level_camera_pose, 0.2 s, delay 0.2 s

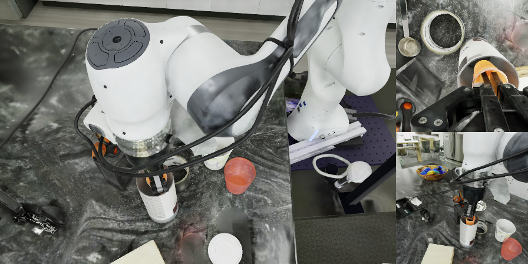R -83 550 251, 1 100 1, 33 0 -94, 7. Camera 722, 0 83 55, 100 0 0
R479638313501600501533500406007

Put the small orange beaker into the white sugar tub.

R479643313500600500533500406018
